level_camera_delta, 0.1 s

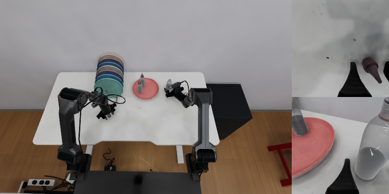R 172 977 685, -42 42 81, 89 0 46, 67. L -261 992 465, 1 100 -1, 74 0 67, 48. Camera 1011, -1 85 53, 100 1 0

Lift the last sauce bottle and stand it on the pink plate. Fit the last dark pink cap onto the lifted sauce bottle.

R495497508502499500501 L500504501500501500501
